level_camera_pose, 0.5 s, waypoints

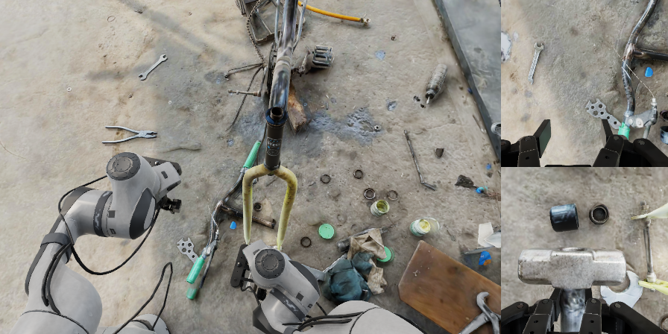R 47 1144 66, 1 100 -4, 28 4 96, 28. L -263 992 262, 0 100 1, 98 0 -20, 61. Camera 1253, 0 93 37, 100 0 0
R512786266501600496528504596028 L434748316500600501598500480061

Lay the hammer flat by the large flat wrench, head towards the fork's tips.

R519788269500600499569501573000
